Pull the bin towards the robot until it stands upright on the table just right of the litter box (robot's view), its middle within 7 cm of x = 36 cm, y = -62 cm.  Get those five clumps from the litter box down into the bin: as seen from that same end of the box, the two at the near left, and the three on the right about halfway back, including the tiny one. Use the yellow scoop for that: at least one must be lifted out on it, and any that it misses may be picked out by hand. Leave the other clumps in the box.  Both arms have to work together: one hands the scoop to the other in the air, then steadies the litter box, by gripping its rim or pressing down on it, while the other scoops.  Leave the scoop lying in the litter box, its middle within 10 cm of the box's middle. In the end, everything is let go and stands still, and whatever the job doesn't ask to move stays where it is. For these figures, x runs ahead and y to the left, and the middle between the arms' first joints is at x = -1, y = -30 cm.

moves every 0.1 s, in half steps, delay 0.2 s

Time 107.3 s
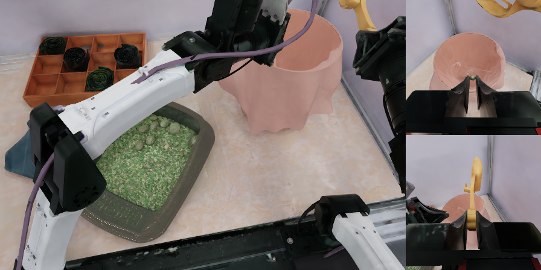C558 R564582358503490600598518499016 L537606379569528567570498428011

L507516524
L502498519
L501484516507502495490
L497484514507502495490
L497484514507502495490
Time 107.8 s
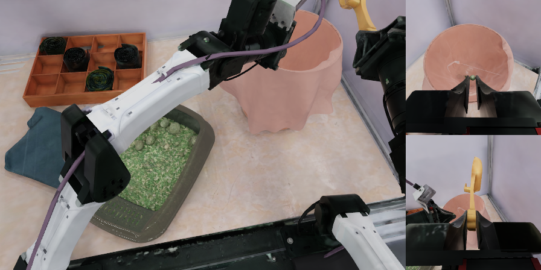C558 R564582358503490600598518499016 L540614382568534565570498429011

L497486514507502495532
L497484514507502495532
L497484514507502495528
L497484514507502495500
L497486514507502495500
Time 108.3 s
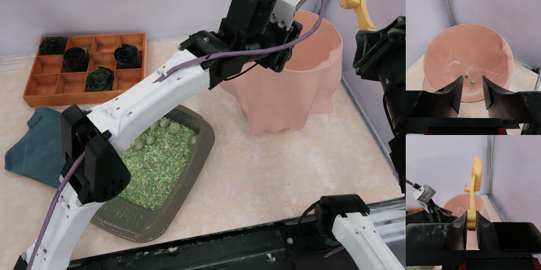C558 R564582358503490600598518499016 L540614382568534565570498429041

L500486510507502497500
L501490504505502497500
L504496499
L505498497
L501500496
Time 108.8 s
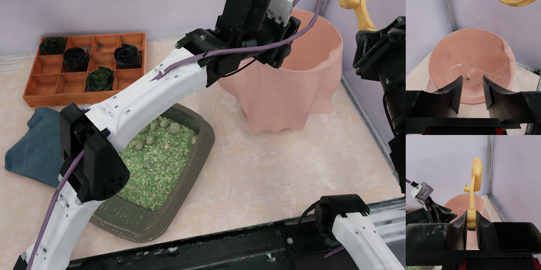C558 R564582358503490600598518499016 L539612384569531566569499428042

hold
hold
hold
L498494498
L498494500
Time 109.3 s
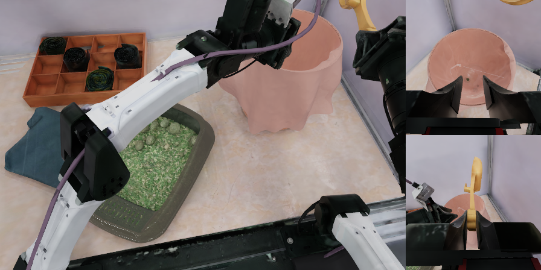C558 R564582358503490600598518499016 L540612384569531566569499428042

L498494500
L498496500
L498496498
L498494498
L498496498
L498496500
L498496500
L498496500
L498496498
L498496498
L498496498
L498496500
hold
hold
L498496500
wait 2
L488478487505500497500
L476458477510500492500
L441450449507496493500
L414432432507492493500
L385458412495482505500
L368494403482474517500
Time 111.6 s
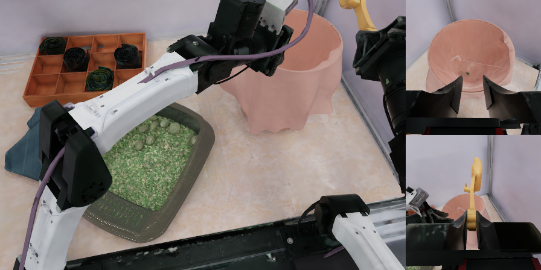C558 R564582358503490600598518499016 L533613378568534565569499428042

L361544397467464530500
L359598386453458544500
L365624377440454547500
L366632373434452546500
L376618384428444533500
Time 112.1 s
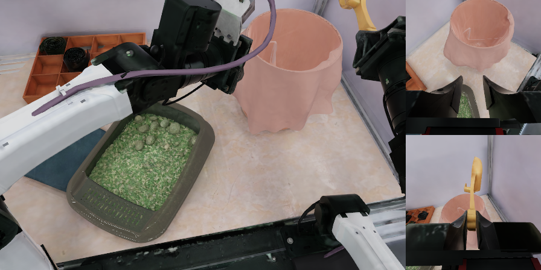C558 R564582358503490600598518499016 L508608358555547570579499439042

L387602394424436522500
L416582418424430505500
L439570437425426495500
L456554455427422488500
L466550467428420484500
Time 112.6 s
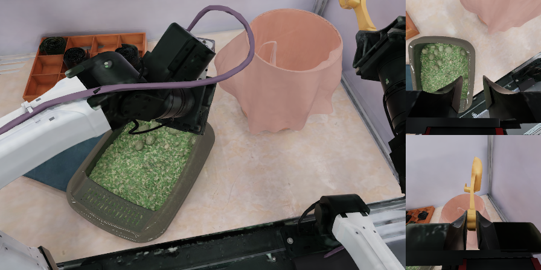C558 R564582358503490600598518499016 L489622337528578556594489467042

L469560469425422485500
L472566468423424487500
L474562466422424484500
L476554469422424482500
L476552469422426482500
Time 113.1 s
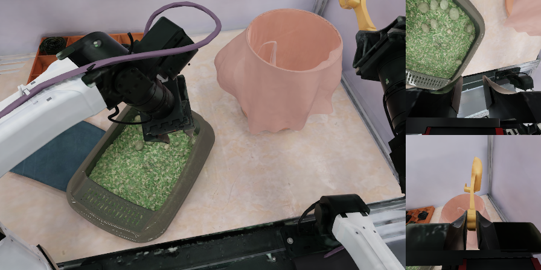C558 R564582358503490600598518499016 L482627332520592534595473518042

L476556467422426484500
L474564468420428484500
L473566470420430484500
L478578479428434484500
L484588487436436485500
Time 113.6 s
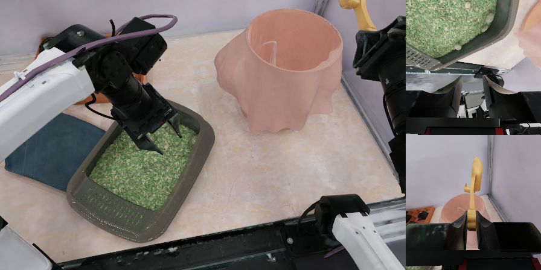C558 R564582358503490600598518499016 L476631330525596509571475566042

L501606486455456491500
L516610491474472497500
L525600489484488501500
L523588486487494502500
L518570479485498503500
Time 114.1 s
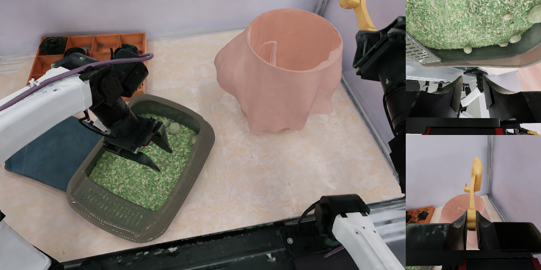C558 R564582358503490600598518499016 L472647327531595492546493589042

L507564473480498506500
L503550476480498508500
L502540480480498506500
L502536482480498506500
L500536482480500506500
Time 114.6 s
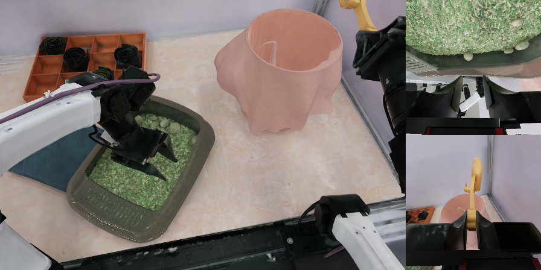C558 R564582358503490600598518499016 L474654326531595492545493589042

L500536482480500508500
L498536481482500509500
L498530481482500507500
L499516485489500504500
L498506489493500503500
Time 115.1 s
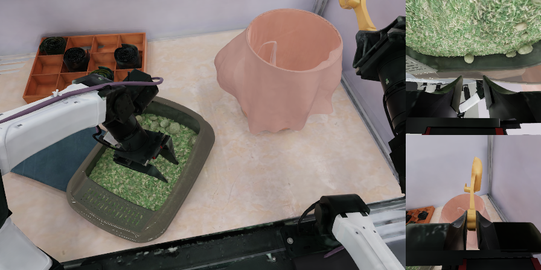C558 R564582358503490600598518499016 L474657325530595488544497590042

L496502491
L496502491
L497502495
L496502497
hold
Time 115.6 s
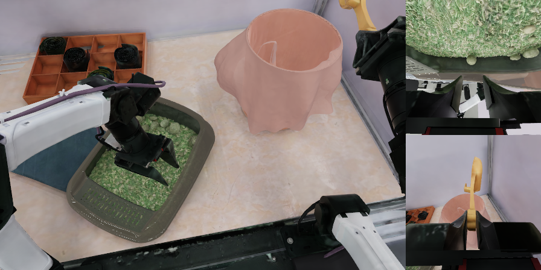C558 R564582358503490600598518499016 L474658324529595485544500590042

hold
hold
L511514508505500497500
L522528514509498494500
L528550512509498494500
L535560511511498494500
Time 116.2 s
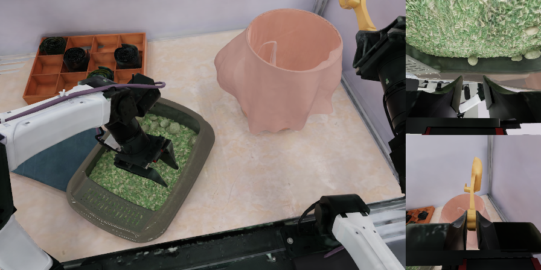C558 R564582358503490600598518499016 L474659323528595484544502590042

L531558508509498494500
L527552507507498495500
L518534510507498497500
L514522511507498497500
L510510510507500497500
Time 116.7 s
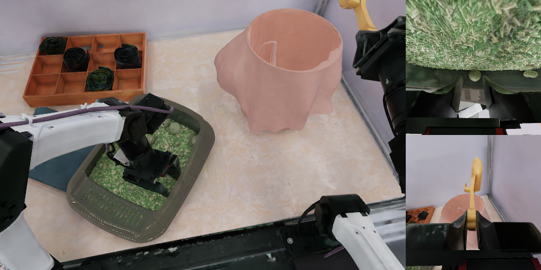C558 R564582358503490600598518499016 L477671319528594482545504589042

L508502510505500497500
L506500511
L508498512
L507498514507500497500
L507498514507500497500
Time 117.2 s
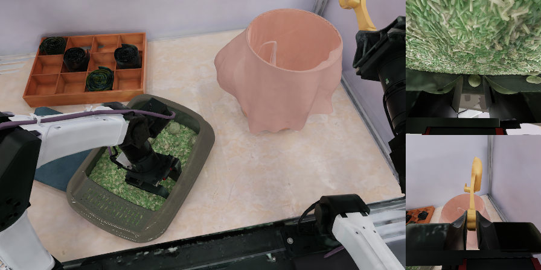C558 R564582358503490600598518499016 L477673319527594482545504589042

L507498514507500497460
L508498512507500497460
L506498509505500497472
L505498507504500499475
L501498504502500500475
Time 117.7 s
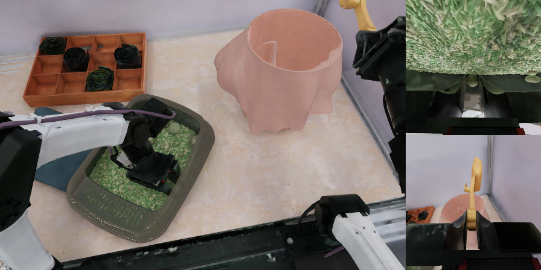C558 R564582358503490600598518499016 L478673320528594483545503589026

L500498502500500500475
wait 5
L499498504
L501498504
L501498504
hold
hold
hold
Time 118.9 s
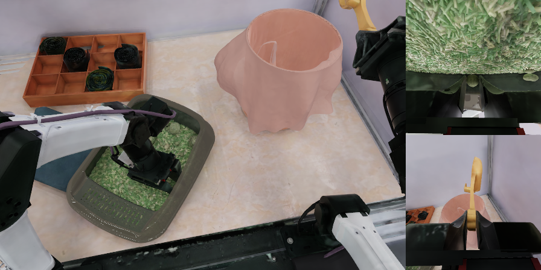C558 R564582358503490600598518499016 L479673321529594484545501589026

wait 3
L485484485493500505490
L469468469486502509490
L452422474485504513490
L438382484489506512490
L449358519516522511490
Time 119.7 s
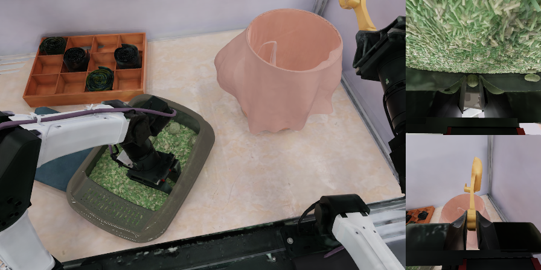C558 R564582358503490600598518499016 L477672319527594481545505589026

L462354537540538514490
L488386540558558518490
L504418540565568523490
L517440530566576525490
L520442533566576525490
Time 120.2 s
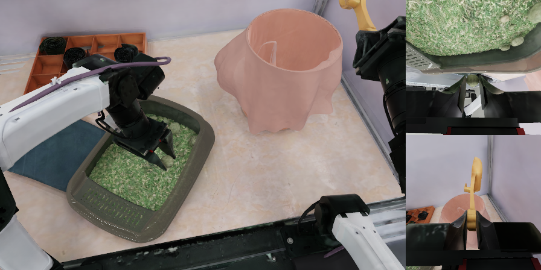C558 R564582358503490600598518499016 L474649329520598495558492581026

L523438539569576524490
L526434546571576524490
L531430549575576523490
L538426554578576520490
L544420558580576518490
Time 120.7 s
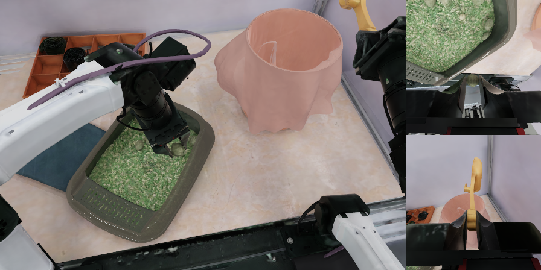C558 R564582358503490600598518499016 L481639332512597522589479541026

L547408560581576514490
L553392560586576509490
L562382559587576503490
L571366561591574492490
L581360563593572484490
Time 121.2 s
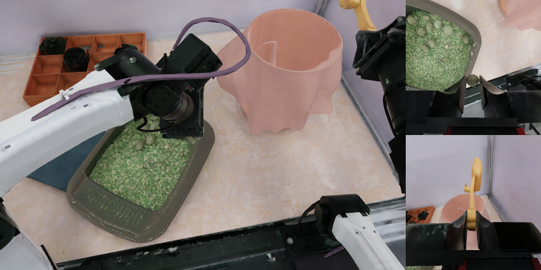C558 R564582358503490600598518499016 L489631338519585548598485487026

L588348569593566472490
L599334569591564461490
L600328573587558454490
L595326574583552449490
L589362587568536456490
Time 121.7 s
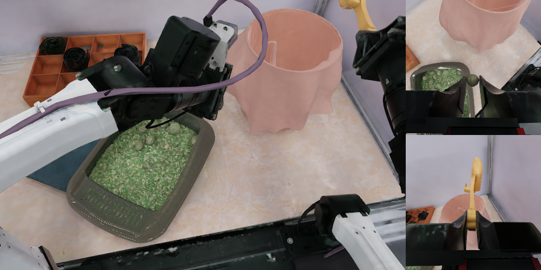C558 R564582358503490600598518499016 L503613348550557566582493443026

L591404598554526466490
L602456604535514478490
L603488606521508488490
L597494599514504491490
L590488593512502490490
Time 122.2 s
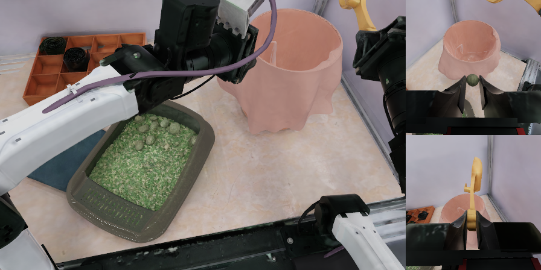C558 R564582358503490600598518499016 L520602364569530566570498429026

L569502573507502495490
L550522555502502502490
L533532537497502505490
L523530529496502507490
L516512522
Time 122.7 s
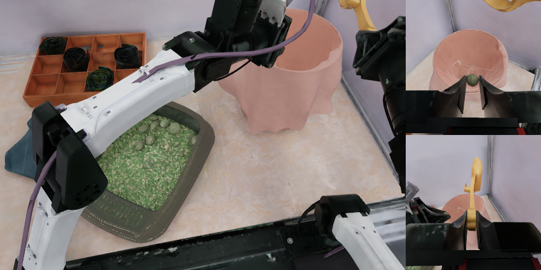C558 R564582358503490600598518499016 L536609380569530566569498428026

L513496519
L507482514507500495490
L506470511510500492490
L502470509510500492490
L502470509510500492490
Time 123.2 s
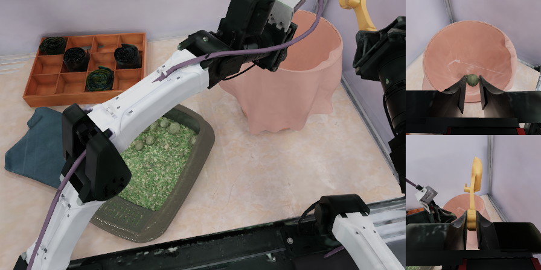C558 R564582358503490600598518499016 L539616383567536564569499428026

L502470509510500492517
L502470509510500492517
L502470509510500492516
L502472509509500494500
L501478506507500495500
L500482502
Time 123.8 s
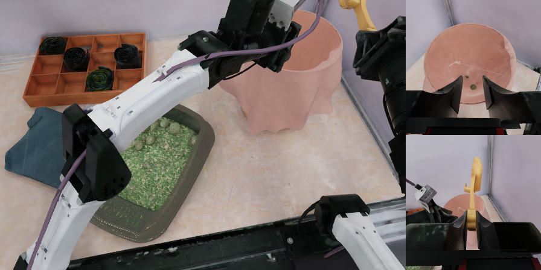C558 R564582358503490600598518499016 L540614384568534565569499428042

L498488500
L498492498
L496494497
L496490497
L496490497
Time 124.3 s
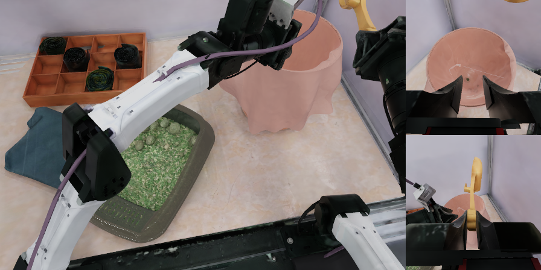C558 R564582358503490600598518499016 L540613384569531566569500428042

L496490497
L496490497
L496490497
L498490498
L496492497
L498494498
L498496498
hold
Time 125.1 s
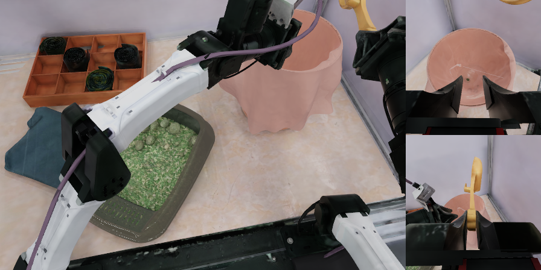C558 R564582358503490600598518499016 L540612384569531566569500428042

hold
L500504500
hold
hold
hold
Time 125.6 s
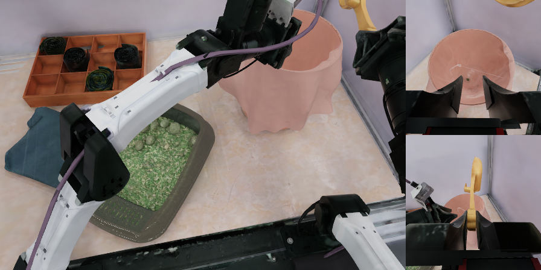C558 R564582358503490600598518499016 L540612384569531566569500428042

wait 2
L491480492505500495500
L481462482508500489500
R504506499498502502490 L446454453506500491500
R508512500496504501490 L420438429506500491500
R495518493487502514490 L387442424501494496500
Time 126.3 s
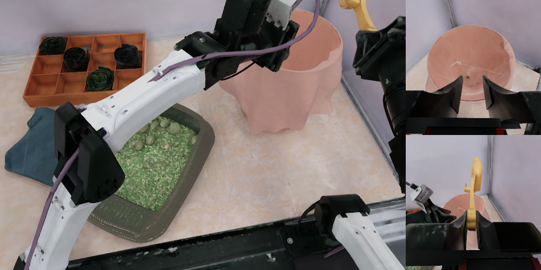C558 R564582358503490600598518499016 L537613382568533565569500428042

R480526486480500527490 L367454431494490501500
R445522477473488546490 L350484456484484509500
R414506469472476560490 L338526474472480517500
R396492467471468572490 L334556483463476523500
R390490470471464576490 L335574479456476526500
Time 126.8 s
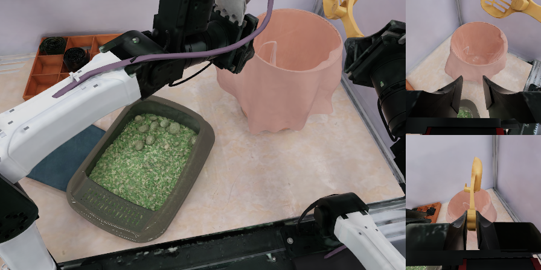C558 R558584356496498600596529504016 L512598369565532569573499432042

R387494472468460579490 L338572472454478526500
R385490473468458579490 L339562468457480522500
R387492473468458581490 L339554468457480520500
R385492473468456581490 L340552466457480520500
R386516467465458573490 L345548471459482520500
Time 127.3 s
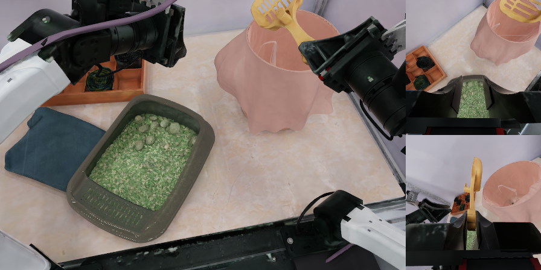C558 R536583350468506594571568520016 L478599368547549573585497447042

R387544463461460564490 L350538476462482519500
R388568447460460547490 L367522484471484515500
R396574437464462540490 L384514489477486512500
R404568430467462534490 L415514497482492509500
R409562427469464535490 L438512506489494506500
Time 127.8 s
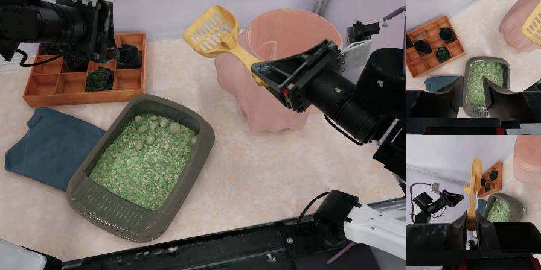C558 R515591343441511580537592516016 L445600366529564571593498464042

R412552430470464537490 L469518510489500504500
R409548427472462539490 L492530511487502504500
R409558433473464535490 L504536509487504502500
R407566433472464529490 L508540510487504502500
R427578447476472520490 L508542512487504502500
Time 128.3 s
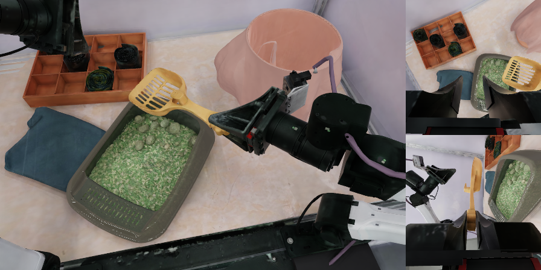C558 R497608328420514559520598504016 L434596366523565573595500470042

R447580459481480513490 L508542512487504502500
R472570476488490510490 L508540510488504500500
R485560485493496507490 L507532505490502500500
R490548488495498507490 L504520501494502501500
R494544491497498505490 L503508496
